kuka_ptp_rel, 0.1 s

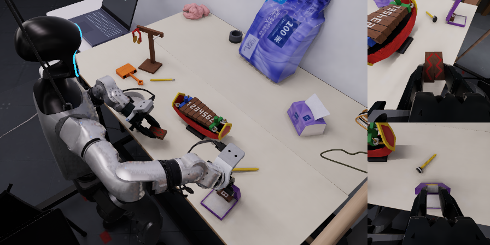R joints -54 -97 63 10 82 34 26, 318 -324 109, 57 19 -80, 31 -95 0, 22. L joints -21 13 -29 -43 -46 84 19, 227 -37 66, 49 -63 -60, -78 -63 2, 35. Camera -8 -657 851, 32 58 -75, 88 -48 0

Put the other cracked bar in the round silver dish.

R: PTP_REL {A1 3.56, A2 -2.87, A3 2.29, A4 -2.16, A5 1.43, A6 -6.28, A7 0.04}
R: GRIP(10.4)
L: PTP_REL {A1 3.46, A2 3.16, A3 7.16, A4 -3.30, A5 -6.29, A6 0.46, A7 2.16}
L: GRIP(23.9)
